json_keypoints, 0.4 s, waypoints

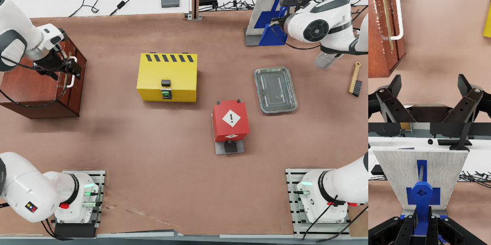R 723 -404 216, 76 -2 -65, -3 -100 1, 21. L 404 484 303, 0 0 -100, -1 -100 0, 88. Camera -39 5 1038, 32 4 -95, -1 -100 -5
{"right": {"points": [632.2, -401.2, 293.7, 723.9, -383.7, 215.6, 722.8, -424.4, 215.8]}, "left": {"points": [403.9, 483.9, 423.4, 403.9, 429.5, 303.6, 404.7, 537.5, 303.3]}}

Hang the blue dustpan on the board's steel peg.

{"right": {"points": [651.0, -397.9, 285.7, 741.5, -387.9, 206.8, 741.5, -407.9, 206.8]}, "left": {"points": [403.7, 483.8, 423.6, 403.6, 429.4, 303.7, 404.4, 537.4, 303.4]}}
